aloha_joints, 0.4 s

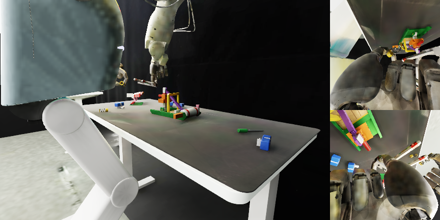R joints 111 -2 -37 81 -63 16 -17, 444 96 152, -13 -6 -99, -87 -46 14, 12, tips -33 -86 198, -30 -102 197, -18 -75 101, 2 -78 93, 20 -85 82. L joints -62 -82 116 130 -134 -23 8, 270 155 165, 20 -46 -87, 74 -50 44, 17, tips -43 87 193, -43 113 194, -21 77 100, 0 79 94, 18 86 83. Camera -139 -683 200, 63 75 -19, 77 -64 0
[-1.080, -1.423, 2.026, 2.276, -2.345, -0.395, 0.145, 0.18, -0.043, 0.087, 0.193, -0.043, 0.113, 0.194, -0.021, 0.077, 0.100, 0.000, 0.079, 0.094, 0.018, 0.086, 0.083, 1.936, -0.037, -0.638, 1.406, -1.092, 0.284, -0.305, 0.12, -0.033, -0.086, 0.198, -0.030, -0.102, 0.197, -0.018, -0.075, 0.101, 0.002, -0.078, 0.093, 0.020, -0.085, 0.082]

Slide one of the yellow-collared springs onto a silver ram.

[-1.063, -1.518, 2.010, 2.279, -2.338, -0.449, 0.135, 0.00, -0.043, 0.087, 0.193, -0.043, 0.113, 0.194, -0.021, 0.077, 0.100, 0.000, 0.079, 0.094, 0.018, 0.086, 0.083, 1.936, -0.037, -0.638, 1.406, -1.092, 0.284, -0.305, 0.00, -0.033, -0.086, 0.198, -0.030, -0.102, 0.197, -0.018, -0.075, 0.101, 0.002, -0.078, 0.094, 0.020, -0.085, 0.082]
